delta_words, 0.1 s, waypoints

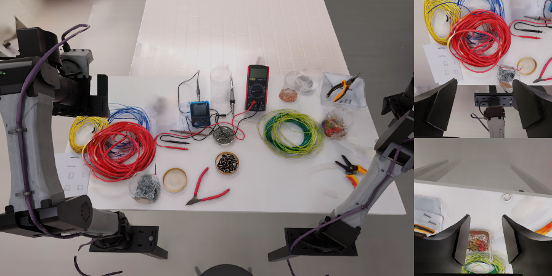R 637 752 492, 31 95 4, 10 1 -99, 50. L -319 530 376, 0 87 49, 100 2 -4, 87. Camera 843, -2 87 49, 100 2 0

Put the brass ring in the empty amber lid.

R left 8 down 2 near 29 tipnear 1 cw 1 tipleft 8 open 1 L right 0
